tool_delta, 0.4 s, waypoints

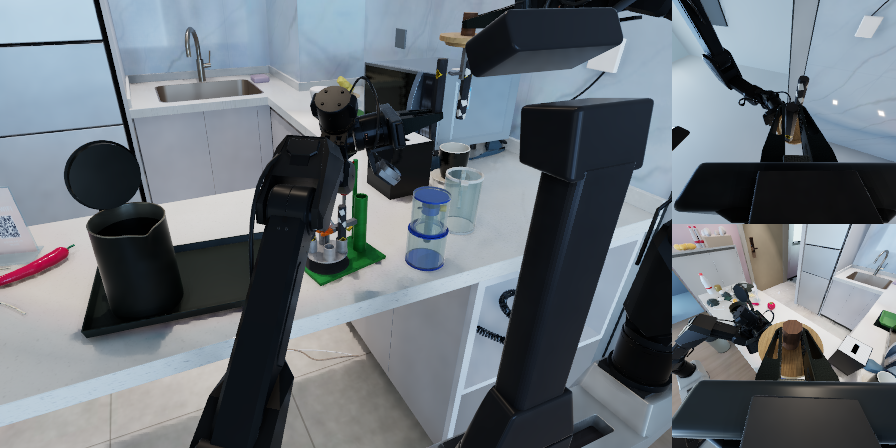R 219 62 773, -91 18 36, 37 0 93, 22. L 172 207 754, 97 -21 9, -9 1 100, 17. Camera 533, 0 49 87, 100 0 0

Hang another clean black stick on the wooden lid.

R500500500500500500478 L499500502500500500483
